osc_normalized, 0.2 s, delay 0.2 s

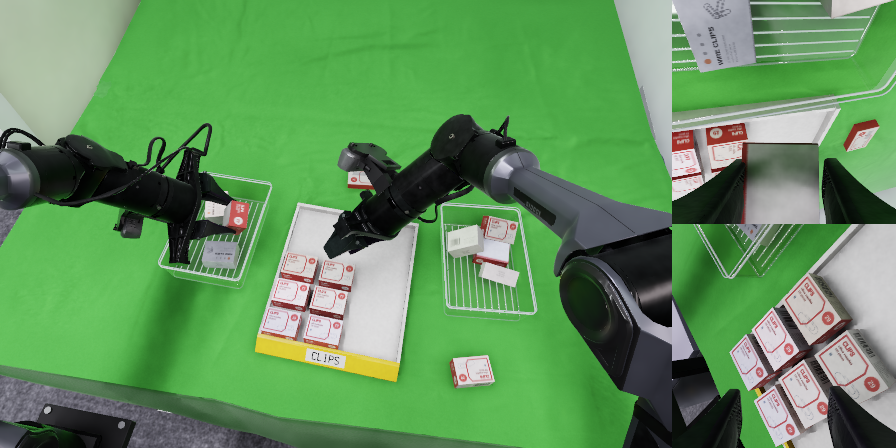R 318 0 123, -26 62 -74, 60 -50 -62, 44. L 344 180 112, 29 -53 -80, 96 10 28, 38. Camera 12 -38 689, 51 8 -85, 15 -99 0

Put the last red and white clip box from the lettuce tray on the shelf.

[0.051, -0.016, 0.059, 0.093, 0.057, -0.117, 0.13, 0.064, -0.105, 0.050, -0.107, 0.013, 0.015, 0.45]
